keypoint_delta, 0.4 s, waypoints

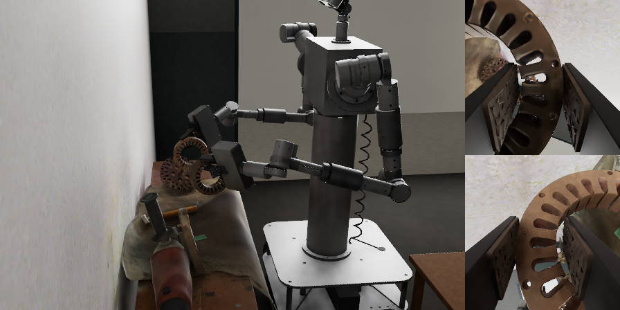R -175 627 1855, -58 25 -77, 34 94 5, 31. L -82 592 1553, -70 16 70, -33 -94 -11, 29. Camera 888, 0 34 94, 100 0 0

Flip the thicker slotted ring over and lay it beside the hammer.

R494518460525538493501480496 L500500500509526503490471497
